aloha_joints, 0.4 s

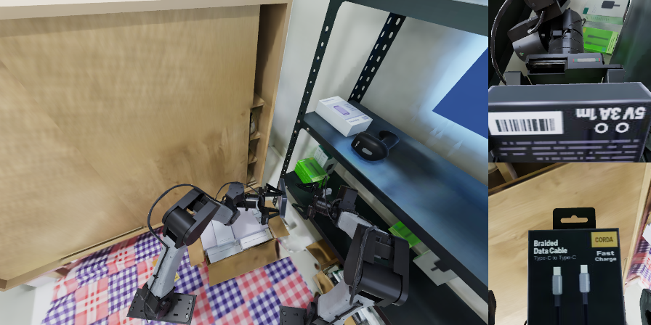R joints -16 101 52 4 -69 67, 401 -202 543, 50 83 -25, -41 -3 -91, 97. L joints -32 127 62 71 58 62, 350 -131 554, 1 -100 6, -39 -6 -92, 89. Camera -45 -4 1214, 67 4 -74, 10 -99 3
[-0.550, 2.214, 1.077, 1.244, 1.013, 1.077, 0.91, -0.280, 1.757, 0.915, 0.063, -1.206, 1.166, 0.99]

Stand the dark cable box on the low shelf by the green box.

[-0.547, 2.211, 1.087, 1.236, 1.011, 1.072, 0.84, -0.240, 1.715, 0.873, 0.123, -1.205, 1.181, 1.00]
